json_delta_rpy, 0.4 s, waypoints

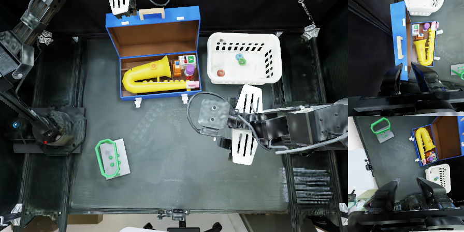R -45 -104 360, 19 38 -91, 97 -20 12, 50. L 327 125 302, 13 -28 -95, -99 -9 -11, 24. Camera -136 -5 860, 22 2 -98, -1 -100 -2

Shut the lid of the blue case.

{"right": {"position": {"x": 0.2, "y": -0.5, "z": 0.5}, "rotation": {"roll": 0.4, "pitch": 0.4, "yaw": -0.2}, "grip": 0.84}, "left": {"position": {"x": 21.9, "y": -18.2, "z": -8.0}, "rotation": {"roll": -1.0, "pitch": -0.8, "yaw": -0.3}}}
